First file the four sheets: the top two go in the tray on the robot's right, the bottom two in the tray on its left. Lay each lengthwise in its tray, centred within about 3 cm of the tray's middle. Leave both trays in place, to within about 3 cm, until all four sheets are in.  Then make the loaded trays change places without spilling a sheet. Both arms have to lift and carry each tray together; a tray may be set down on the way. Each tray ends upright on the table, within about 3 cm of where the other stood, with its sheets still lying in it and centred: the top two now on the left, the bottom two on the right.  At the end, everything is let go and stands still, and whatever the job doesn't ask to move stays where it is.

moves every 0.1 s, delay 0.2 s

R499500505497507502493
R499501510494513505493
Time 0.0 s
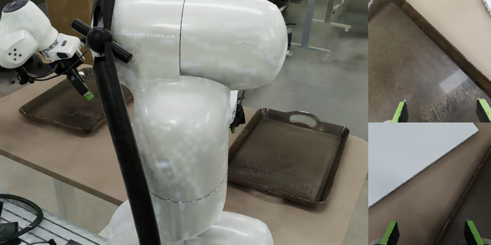C531 R520654493509587549598485509082e496541368 L424653554539587529543510410083e321540475

R499500515492515505488
R500500515492515505493
R499501513492515504487
R498500514493515505493
R499501514493516505488
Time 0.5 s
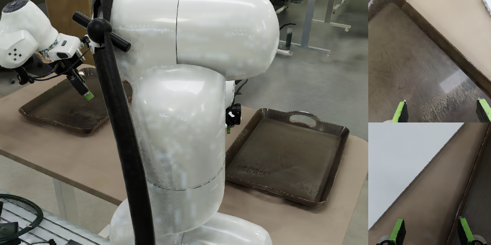C531 R519655498511592536599493487067e496541374 L424653554539587529543510410083e321540475

R500501514493515505493
R499500514492515504488
R499500514492515505493
R499500513492515505488
R499500513493515505493
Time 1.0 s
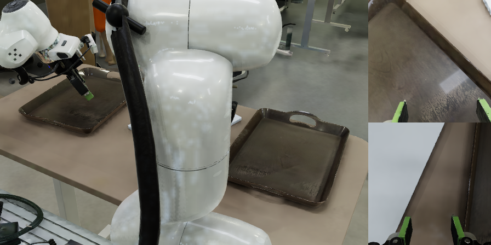C531 R518656505510597521591499460049e499543385 L424653554539587529543510410083e321540475

R498502514493515505488
R497503516493515505494
R497511517494513505492
R498514516495510504500
R498515513496507503500
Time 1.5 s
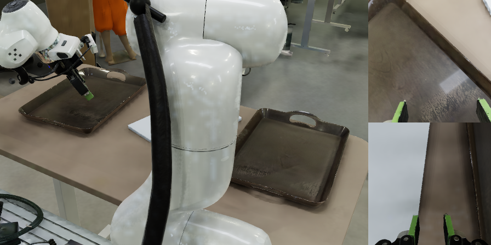C531 R518657511504600507577501436032e504547396 L424653554539587529543510410083e321540475

R499510511498505501500
R499507508499503500500
R500507505499502500500
R500507506
R501506506499502501500
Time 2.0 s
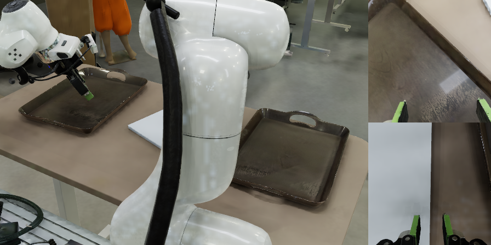C531 R517664517501600501570500428029e507551406 L424653554539587529543510410083e321540475

R500505505
R500505505499502500500
R500505504
R501502503
R501500501
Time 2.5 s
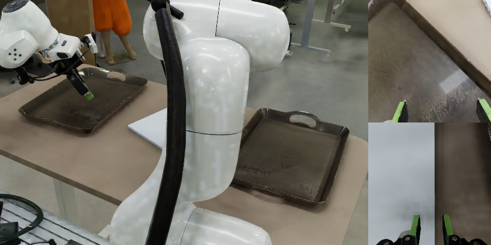C531 R517667519500600500568500426029e509553409 L424653554539587529543510410083e321540475

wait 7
R500502500
R500505499
R500505499
R500506500
R500507501
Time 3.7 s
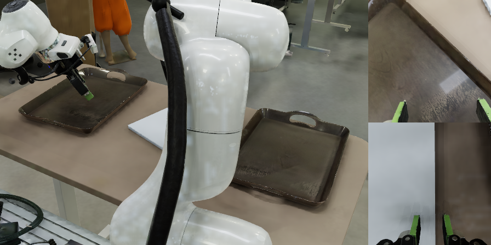C531 R517668519500600499567499426029e509554410 L424653554539587529543510410083e321540475

R500506501
R500506501
R500507501
R500510501
R500511501
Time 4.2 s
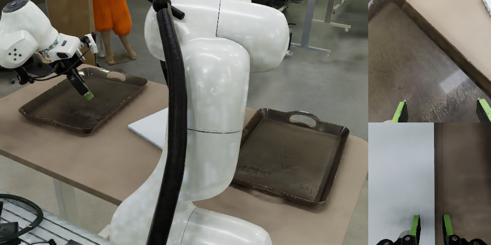C531 R517670519500600500567500426029e509554410 L424653554539587529543510410083e321540475

R500513501
R500500500
hold
hold
hold
hold
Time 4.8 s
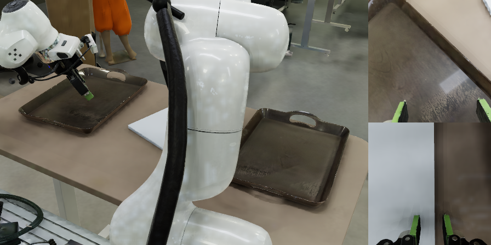C531 R517671519500600500568500426029e509554410 L424653554539587529543510410083e321540475

R500498500
R500494501
R500495501
R500496501
hold
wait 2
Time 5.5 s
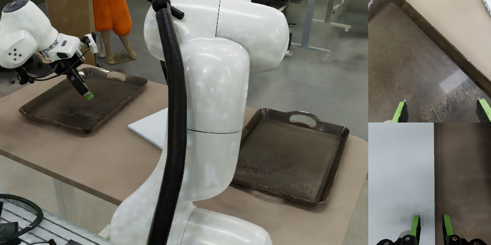C531 R517669519500600500567500426029e509554410 L424653554539587529543510410083e321540475

hold
R500499500500500501485
R500500500500500501485
R500500500500500500473
R500500500500500500482
R500500500500500500486
R500500500500500500491
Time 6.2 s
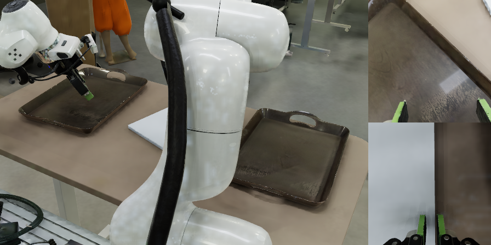C531 R517669519500600500567500426011e509554410 L424653554539587529543510410083e321540475

R500500500500500500491
R500500500500500500491
R502485499
R504470498500498500491
R505461497
R504464496499498500491
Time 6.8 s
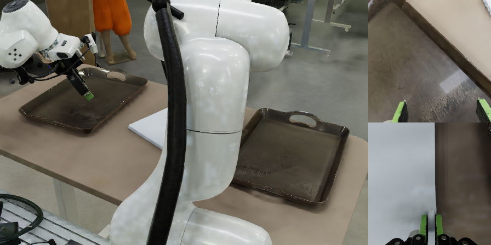C531 R517666519500600500568500427009e509553409 L424653554539587529543510410083e321540475

R505469498
R505468498500498501491
R505465497
R504465496500498501491
R504467498500497500491
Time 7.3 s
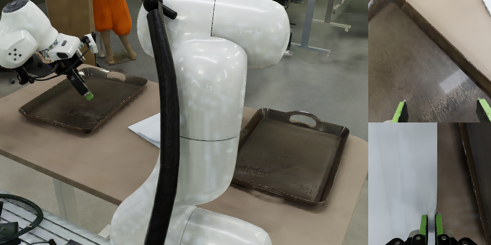C531 R520647518500600500570500429009e507550403 L424653554539587529543510410083e321540475

R504467498
R505467497499498501491
R505466497
R505465498500498500491
R505466498500497500491
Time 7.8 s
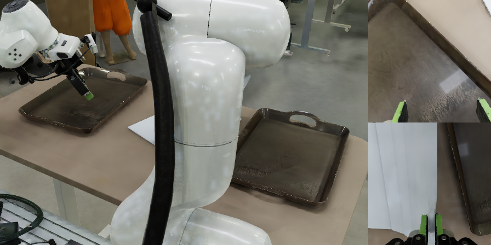C531 R523629517500600500573500431009e506548399 L424653554539587529543510410083e321540475

R505467497
R510468496500496501491
R513469496500495501491
R512475495500496500491
R518484493500493500491
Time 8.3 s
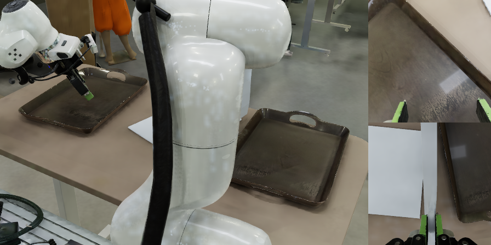C531 R527612515500600500576500435009e506547397 L424653554539587529543510410083e321540475

R526493490500489500491
R534500487500489501491
R531504486500490501491
R525515488500493500491
R523521490501496500491
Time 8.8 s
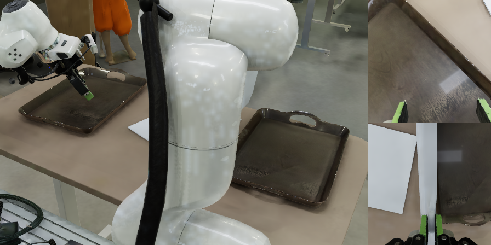C531 R539606510500600499585500448009e507547395 L424653554539587529543510410083e321540475

R522525489
R522524488
R524519487
R526516487
R528513486
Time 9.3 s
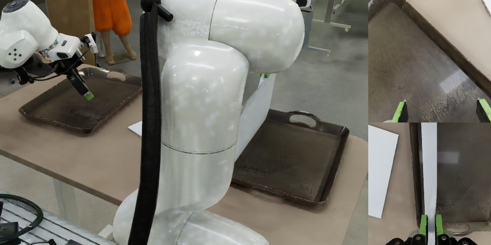C531 R552617504500600499588500452009e509546392 L424653554539587529543510410083e321540475

R527514485
R526516486
R525518487
R524521488
R523523489
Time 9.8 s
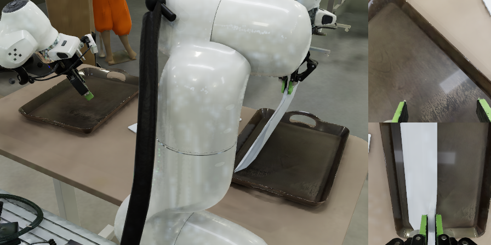C531 R566624496500600499588500452009e511545391 L424653554539587529543510410083e321540475

R522525490
R522525490
R520526491
R519528492
R517530493 L514501501497498502493
